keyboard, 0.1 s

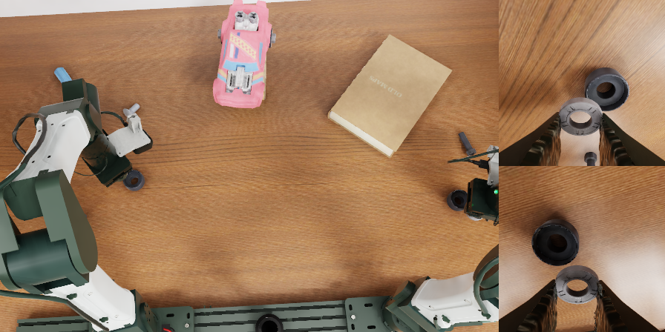R 453 835 197, 1 100 0, 97 -1 -23, 37. L -294 837 287, 0 100 -1, 64 -1 -77, 37. Camera 886, -1 94 33, 100 1 0

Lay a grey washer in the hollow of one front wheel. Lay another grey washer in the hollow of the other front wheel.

R> a3 r1 w2 q1 x11 L> d3 s3 e1 x11
